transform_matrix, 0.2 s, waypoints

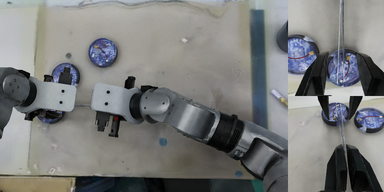R 267 87 47, 35 78 -51, 90 -44 -6, 3. L 296 159 34, -15 -18 -97, -90 43 6, 35. Camera 140 -54 713, 17 6 -98, -33 -94 -12
right matrix: 0.268 0.896 0.354 0.267 0.437 -0.440 0.784 0.087 0.858 -0.055 -0.510 0.047; gripper: 0.003
left matrix: -0.408 -0.900 -0.154 0.296 -0.883 0.431 -0.184 0.159 0.232 0.061 -0.971 0.034; gripper: 0.035

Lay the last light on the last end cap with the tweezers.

right matrix: 0.268 0.897 0.350 0.266 0.432 -0.437 0.789 0.088 0.861 -0.061 -0.505 0.060; gripper: 0.000
left matrix: -0.409 -0.900 -0.152 0.295 -0.882 0.433 -0.187 0.156 0.234 0.058 -0.970 0.055; gripper: 0.036
